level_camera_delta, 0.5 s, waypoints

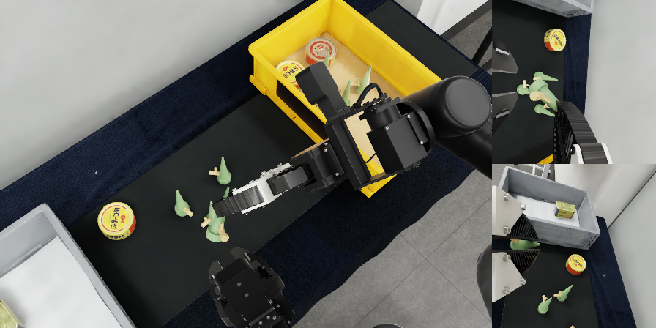R -37 839 350, -72 69 -3, 53 58 62, 13. L -31 867 266, -37 59 72, 83 -15 55, 25. Camera 1117, 0 89 45, 100 0 0

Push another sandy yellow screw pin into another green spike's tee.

R599531631525510487487 L517568510478458453499
